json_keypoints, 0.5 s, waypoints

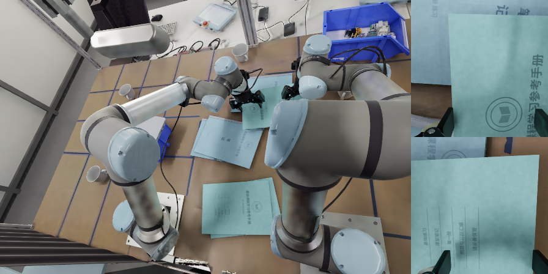R 566 -246 67, -2 15 -99, 10 -98 -15, 88. L 545 -43 64, 2 -15 -99, 10 -98 15, 88. Camera 4 -215 927, 39 37 -84, 15 -93 -34
{"right": {"points": [567.9, -263.9, 185.6, 560.1, -193.0, 75.1, 571.1, -298.8, 58.9]}, "left": {"points": [542.9, -24.9, 182.2, 550.5, -96.0, 71.8, 539.4, 9.7, 55.4]}}

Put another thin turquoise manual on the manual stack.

{"right": {"points": [593.7, -242.9, 183.2, 588.1, -171.0, 73.2, 596.2, -276.9, 56.2]}, "left": {"points": [577.1, -7.0, 181.9, 582.3, -79.0, 72.0, 574.6, 26.7, 54.9]}}
